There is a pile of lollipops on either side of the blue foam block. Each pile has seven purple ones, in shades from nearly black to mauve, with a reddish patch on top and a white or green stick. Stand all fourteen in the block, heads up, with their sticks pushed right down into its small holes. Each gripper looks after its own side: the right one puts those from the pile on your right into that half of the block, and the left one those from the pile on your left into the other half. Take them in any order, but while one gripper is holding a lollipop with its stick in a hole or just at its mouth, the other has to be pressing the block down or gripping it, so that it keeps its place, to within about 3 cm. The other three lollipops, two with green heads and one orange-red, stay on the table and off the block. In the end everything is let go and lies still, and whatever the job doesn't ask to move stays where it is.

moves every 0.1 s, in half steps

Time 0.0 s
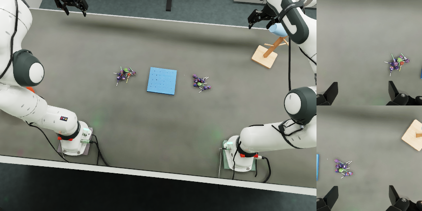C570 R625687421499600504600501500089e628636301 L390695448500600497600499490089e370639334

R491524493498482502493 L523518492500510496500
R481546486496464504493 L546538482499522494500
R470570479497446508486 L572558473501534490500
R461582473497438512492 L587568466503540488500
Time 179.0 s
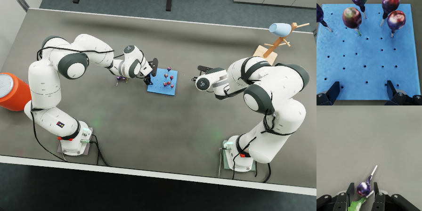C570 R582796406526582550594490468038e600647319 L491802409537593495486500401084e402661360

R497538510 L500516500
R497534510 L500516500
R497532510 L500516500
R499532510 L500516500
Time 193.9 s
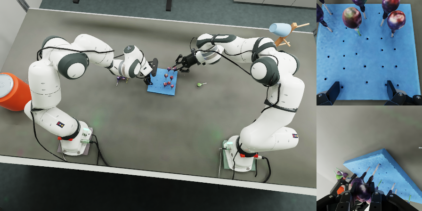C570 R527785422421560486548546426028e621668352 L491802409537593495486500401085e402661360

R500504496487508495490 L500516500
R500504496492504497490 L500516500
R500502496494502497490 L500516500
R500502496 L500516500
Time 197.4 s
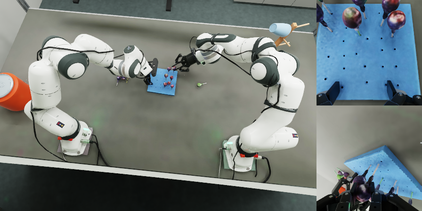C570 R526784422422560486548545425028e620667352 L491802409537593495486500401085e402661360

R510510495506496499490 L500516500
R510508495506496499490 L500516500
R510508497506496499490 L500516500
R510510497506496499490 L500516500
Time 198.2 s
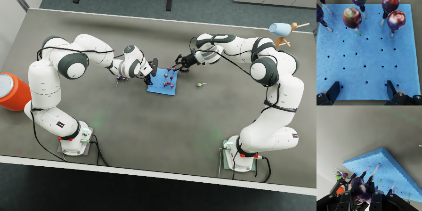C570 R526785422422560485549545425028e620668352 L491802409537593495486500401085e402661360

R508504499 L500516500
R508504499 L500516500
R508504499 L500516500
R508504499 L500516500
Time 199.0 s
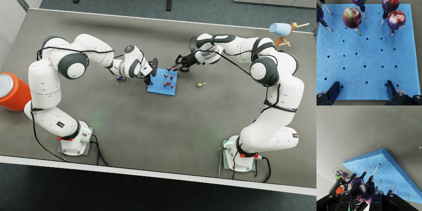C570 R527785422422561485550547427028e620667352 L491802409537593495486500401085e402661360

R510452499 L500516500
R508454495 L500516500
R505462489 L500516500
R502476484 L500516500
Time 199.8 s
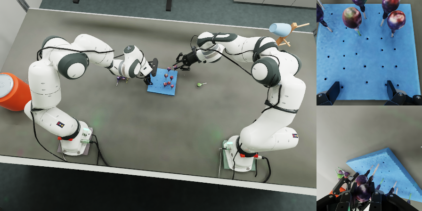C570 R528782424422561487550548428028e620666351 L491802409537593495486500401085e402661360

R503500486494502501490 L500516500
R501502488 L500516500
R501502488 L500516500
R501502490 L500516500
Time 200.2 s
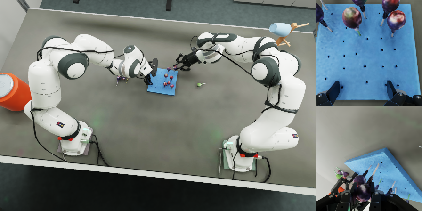C570 R528783423422562486550547428028e620666351 L491802409537593495486500401085e402661360

R501502492 L500516500
R499502492 L500516500
R499502492 L500516500
R499502494 L500516500
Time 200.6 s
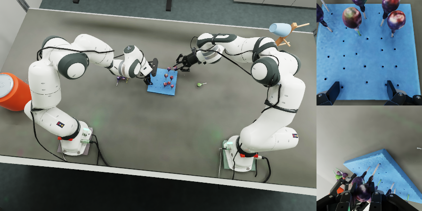C570 R528784423422562486550547427028e620667352 L491802409537593495486500401085e402661360

R499502494 L500516500
R499502494 L500516500
R499500494 L500516500
R497500494 L500516500
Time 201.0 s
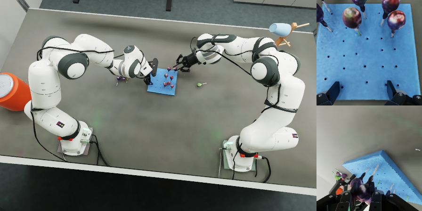C570 R528785423423562486550547427028e621667352 L491802409537593495486500401085e402661360

R498500496 L500516500
R498502496 L500516500
R498504496 L500516500
R498504496 L500516500
R498504496 L500516500
R498502496 L500516500
R498502496 L500516500
R498502496 L500516500
R498502496 L500516500
R498502496 L500516500
R498502496 L500516500
R498502496 L500516500
R498502496 L500516500
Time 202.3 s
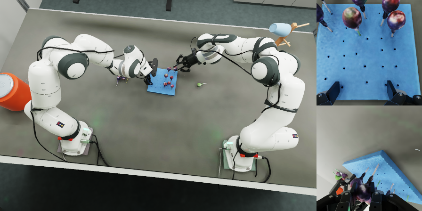C570 R528785423422561486550547427028e621667352 L491802409537593495486500401085e402661360

R498502496 L500516500
R497502494 L500516500
R497502494 L500516500
R495504494496502500490 L500516500
R493504493494504499490 L500516500
R493504493490506499490 L500516500
R493504493488508499490 L500516500
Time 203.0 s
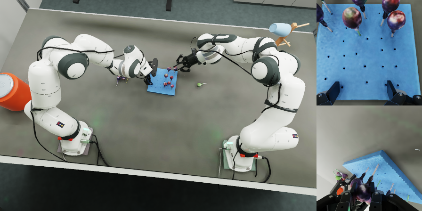C570 R528785423422561486549546426028e621667352 L491802409537593495486500401085e402661360

R493504493486510497490 L500516500
R493504493484510498490 L500516500
R493504493492504499490 L500516500
R493504493502496500490 L500516500
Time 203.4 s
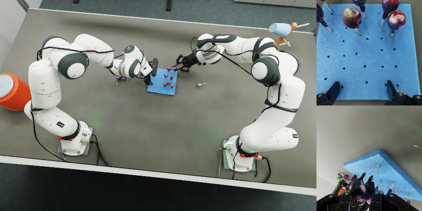C570 R528785423422561486547543423028e621667352 L491802409537593495486500401085e402661360

R493504493510490501490 L500516500
R493504493514486503490 L500516500
R495504494506494501490 L500516500
R498504496496502498490 L500516500
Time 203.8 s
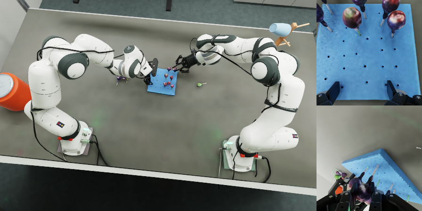C570 R527787421422561485549546426027e621668353 L491802409537593495486500401085e402661360

R500498500488510497490 L500516500
R498492502484514496490 L500516500
R496488502492508499490 L500516500
R496488502502500500490 L500516500
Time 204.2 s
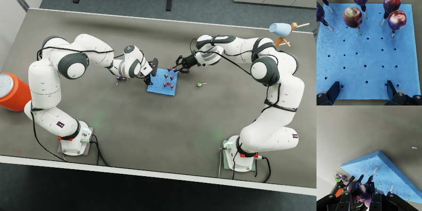C570 R527788421422561486547543423027e621668353 L491802409537593495486500401085e402661360

R496488500510492501490 L500516500
R496488500516488502490 L500516500
R496486502512490503490 L500516500
R496486504508494501490 L500516500
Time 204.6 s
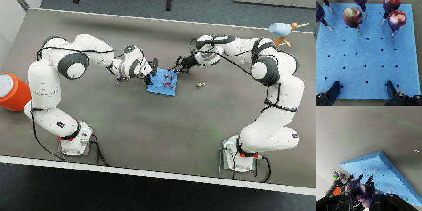C570 R527788421422561485550547427027e621668353 L491802409537593495486500401085e402661360

R496484504506496501490 L500516500
R496484504 L500516500
R496484504 L500516500
R497484506 L500516500
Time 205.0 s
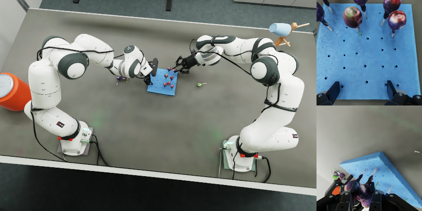C570 R527788421422561485551548428027e621668353 L491802409537593495486500401085e402661360

R497484506 L500516500
R497484506 L500516500
R497484506 L500516500
R497484506 L500516500
R497484506 L500516500
R497484506 L500516500
R496486504 L500516500
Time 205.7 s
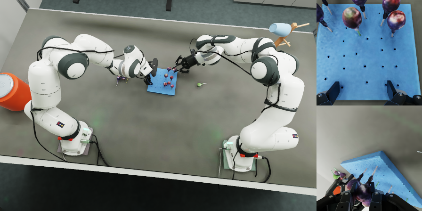C570 R527787422422561486551549429027e621668353 L491802409537593495486500401085e402661360

R498490502 L500516500
R500494500 L500516500
R502498498 L500516500
L500516500
L500516500
L500516500
L500516500
L500516500
L500516500
L500516500
L500516500
L500516500
R500502502496502498490 L500516500
R500506504492504497490 L500516500
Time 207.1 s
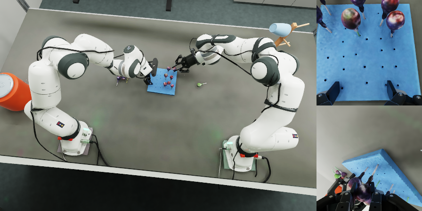C570 R527786422422561486550549429027e621668353 L491802409537593495486500401085e402661360

R500512504492504499490 L500516500
R500518504494504499490 L500516500
R500524502 L500516500
R500526502 L500516500
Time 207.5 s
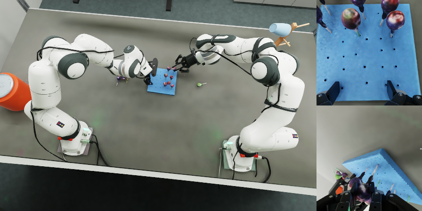C570 R527786422422561486550548427027e621668353 L491802409537593495486500401085e402661360

R500526502 L500516500
R500526504 L500516500
R500524504 L500516500
R500524504 L500516500
R500524504 L500516500
R500524504 L500516500
R500524504 L500516500
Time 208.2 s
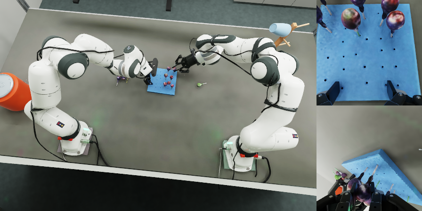C570 R527787422422560486550547427027e621669353 L491802409537593495486500401085e402661360

R500522504 L500516500
R498518504 L500516500
R498512504 L500516500
R498504504 L500516500
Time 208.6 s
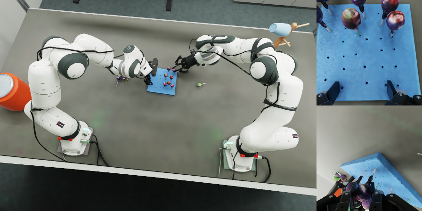C570 R527789422421560485549546426027e621670354 L491802409537593495486500401085e402661360

R500504504 L500516500
R500504504 L500516500
R500504504 L500516500
R500504504 L500516500
R500504504 L500516500
R500500502502500498514 L500516500
R500498502502498498507 L500516500
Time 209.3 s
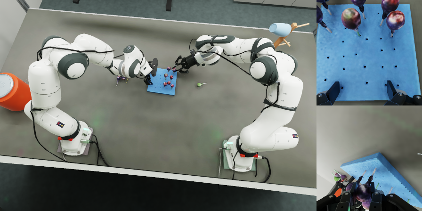C570 R527789422421560485549546426030e621670354 L491802409537593495486500401085e402661360

R514482505502498498507 L498500500
R527466506 L494486501
R542440502512492499500 L488464501
R556418495520486500500 L482442502
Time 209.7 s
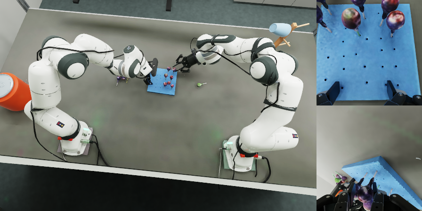C570 R529787425422561487550548428034e621669353 L490802409537593495486500401084e401660360

R552404481542472502515 L472418503498498502500
R549404463560458502515 L468392503498496502500
R537414444570448501525 L448382505497478506490
R526422435576444501513 L430380505495460513490
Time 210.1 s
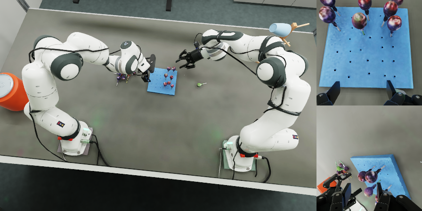C570 R534776425423563490560566454054e624661347 L485793411536593496492499400079e397655355

R522436434578444499520 L416398502496442518480
R522446438580444497510 L411412498496432520489
R522458440580444495517 L417428496498428518480
R523464444580444495507 L423438495499428516490
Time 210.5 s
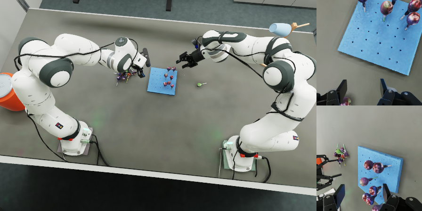C570 R534770420426566493567575502073e624654340 L472784413525597505526498403058e393647345

R523476446580444495512 L425448497501428512484
R523486446578444495505 L428452499503428510493
R525500447578444493508 L430458501505428508489
R525510447576442493500 L432460502507430507495
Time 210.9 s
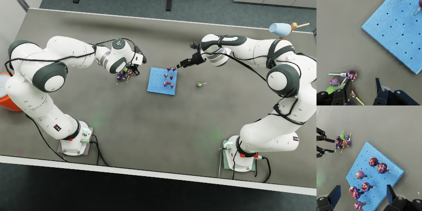C570 R535769415428570499560563549083e624650335 L460782414514598514560503420044e390644339

R525522447575442491500 L434464502509432505494
R523530450575442489500 L436468504510432503500
R522540452575442487500 L436472504512434501500
R520546452575440487500 L438476506514434499500
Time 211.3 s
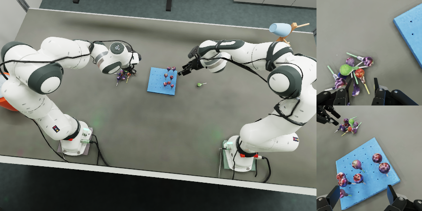C570 R536775410431572505542535584084e624650334 L449782415504598522583509445040e387642336

R512560455571442487500 L438478508516434497500
R502572460565444486500 L440480508518436496500
R489578473545460490500 L443486511518438494500
R478576484528476495500 L445490513520440494500
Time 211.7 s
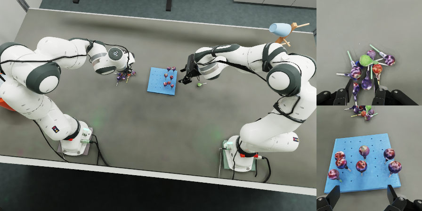C570 R535785405435575509519505598084e623653338 L438785416494596529596513475040e385641335

R473564494514488499500 L463500515516456495500
R470552505508494501500e497548555 L482506518512472495500
R476530506 L500500518508486495500
R486512505 L512496519506494495500
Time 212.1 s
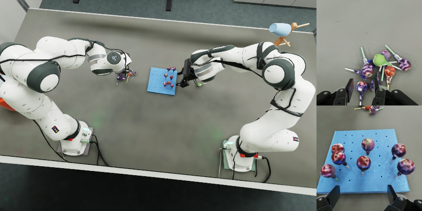C570 R531793405434575509515502599084e624660346 L432787416491594532599513490040e385641336

R496500502 L516492519504498496500
R502494502 L518488518
R504492500 L516486519
R506494499 L516484519
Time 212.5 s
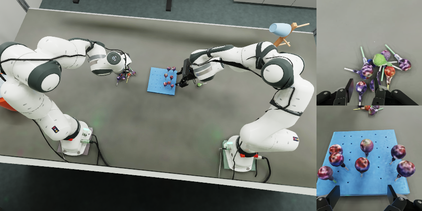C570 R531794405434574509515502599084e624661347 L432788416491594532599513491040e385642337

R506494497 L516484519
R506494497 L516484519
R506496497 L516484519
R506496497 L516484519
R506496497 L514486519
R506496497 L511488515
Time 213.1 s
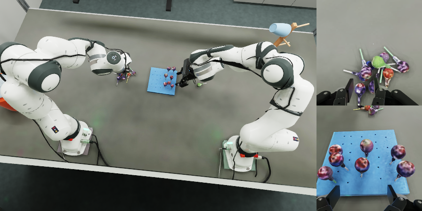C570 R531794405434574509516502599084e624661347 L433787417492594533599512491040e385642336

R506496497 L509492511
R506494497 L505494508
R504494498 L505496506
R504494498 L505496506
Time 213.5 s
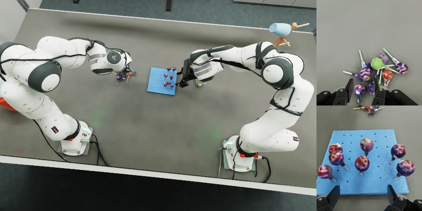C570 R531794405434574510515501599084e623661347 L434786417492594533599511491040e385642336

R502492498 L505496506
R502492498 L505496506
R502492498 L505496506
R502492498 L503496506
R504492498 L502498504
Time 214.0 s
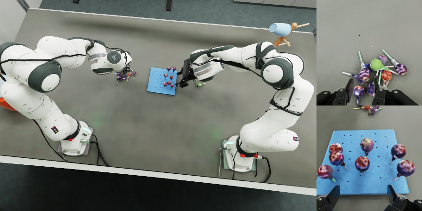C570 R531794405434574510515500599084e623661347 L434786418493594534599511491040e385642336

R504492498
R504494498
R504494496
R502494496
R502494496
R498500496 L499514506
R494506499 L497528512
R492510499 L498542516500502502500
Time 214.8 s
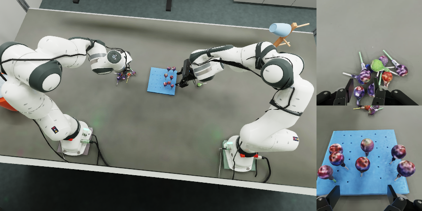C570 R531794405434575510515500599084e623661347 L434787418492594533599511492040e386642337

R488516501 L500550518
R484520503 L502552518
R482526504 L502548518
R482530506 L503540516
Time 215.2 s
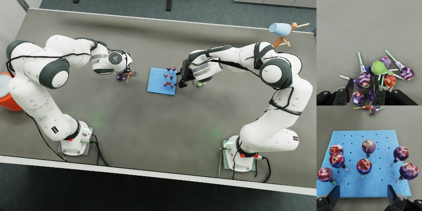C570 R529795405435575511515499599084e622662347 L433793420491594533599512492040e391645342

R483532508 L503532514
R487532507 L503524512
R491532507 L503520510
R495532507 L503514508
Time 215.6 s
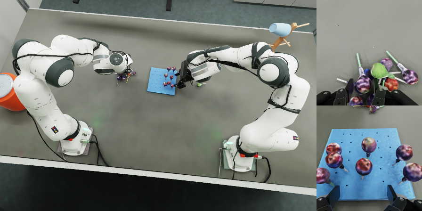C570 R528798405435575510515499599084e621664350 L433797421491594533599512492040e393647344

R495532507 L503508506
R496532504 L502506504
R494532505 L502504502
R494528505 L502502502
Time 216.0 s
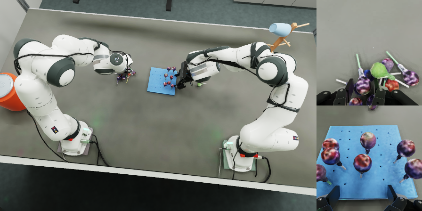C570 R528800405434575511515499599084e622667352 L433797422491594533599512492040e394647345

R496530502 L502504502
R496536502 L502504502
R498538500 L502504502
R498538500 L502504502
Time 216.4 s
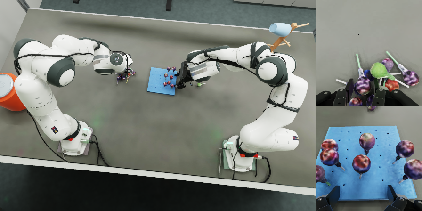C570 R527800406434574511516499599084e622667352 L433797422491594533599512491040e394647345

R498538500 L502504502
R498538500
R498538500
R498538500
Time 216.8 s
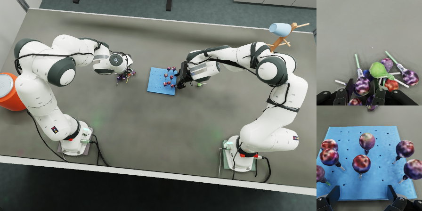C570 R527800406434574511516499599084e622667352 L434798422492594534599512490040e394648345

R498538500
R498538500
R498538500
R498538500
R498538500
R498538500 L500498500500500500460
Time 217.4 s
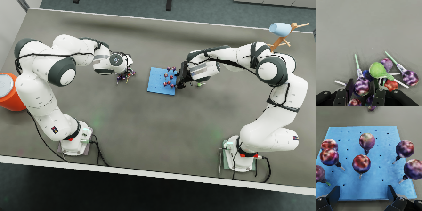C570 R527800406434574511516499599084e622667352 L434798422492594534599512490039e394648345

R498538500 L500498500500500500460
R498538500 L500498500500500500463
R498538500 L498500498500500500474
R498538500 L498500498500500500474
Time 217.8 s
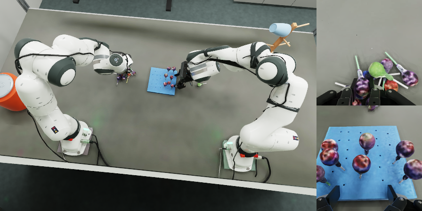C570 R527800406434574511516499599084e622667352 L434798422492594534599512490026e394648345

R498538500 L498500498500500500474
R498538500
R498538500
R498538500
R498538500
R498538500
R498538500
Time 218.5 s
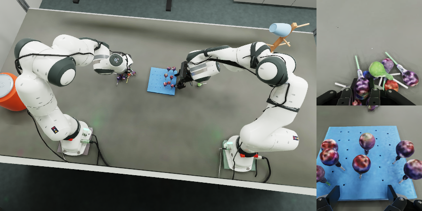C570 R527800406434574511516499599084e622667352 L434798422492594534599512490026e394648345

R498538500
R498538500
R498538500
R498538500
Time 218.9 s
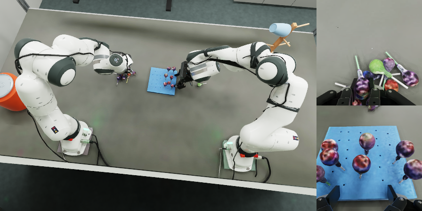C570 R527800406434574511516499599084e622667352 L434798422492594534599512490026e394648345

R498538500
R498538500
R498538500 L500480496
R498538500 L499460494
R498538500 L501430492
R498538500 L501402490
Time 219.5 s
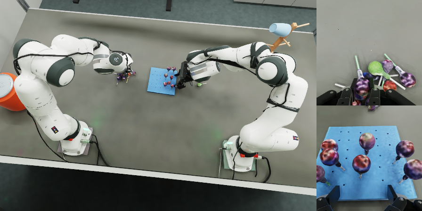C570 R527800406434574511516499599084e622667352 L435795423493593535599511491026e393647344

R498538500 L495412486
R498538500 L490434481
R498538500 L486462477
R498538500 L488482475494502503490
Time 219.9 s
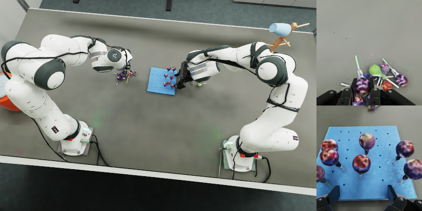C570 R527800406434574511516499599084e622667352 L435787423494593536599510491026e388643339

R498538500 L490490479492502503490
R498538500 L492490483494502503490
R498538500 L495488484494502503490
R498538500 L495488486
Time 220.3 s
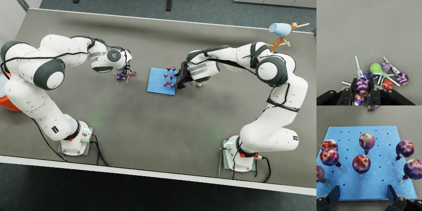C570 R527800406434574511516499599084e622667352 L434787423494593535599510491026e387643339

R498538500 L495488486
R498538500 L495488486
R498538500 L495488486
R498538500 L495488486
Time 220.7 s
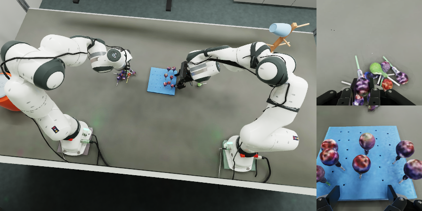C570 R527800406434574511516499599084e622667352 L435787423494594535599510491026e387643339

R498538500 L495488486
R498538500 L495488488
R498538500 L495490492
R498538500 L496494496
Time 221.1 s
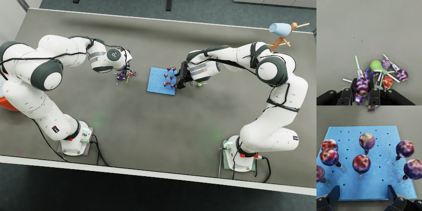C570 R527800406434574511516499599084e622667352 L434786421493594534599511490026e386642338

R498538500 L498496496
R498538500
R498538500
R498538500
R498538500
R498538500
